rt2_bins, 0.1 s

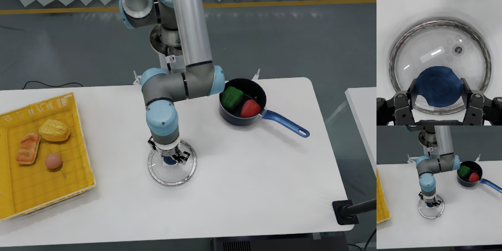R 550 292 46, 0 0 -100, 0 100 0, 62. Camera 781 494 895, -39 -22 -90, -46 89 -1

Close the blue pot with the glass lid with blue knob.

0 126 129 140 128 128 128 192
